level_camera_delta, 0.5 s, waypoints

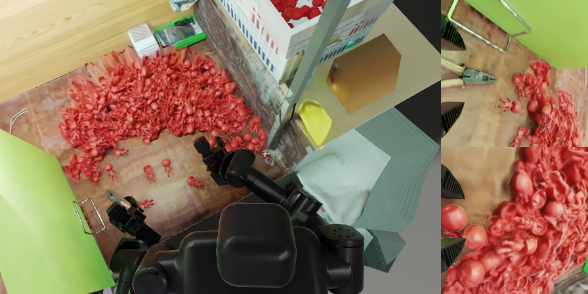R -50 1192 402, -14 69 71, 85 -29 44, 49. L -398 1137 125, -62 64 46, 62 4 78, 66. Camera 1220, -1 95 31, 100 1 0

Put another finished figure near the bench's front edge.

R499507504500500500451 L500500500500500500501
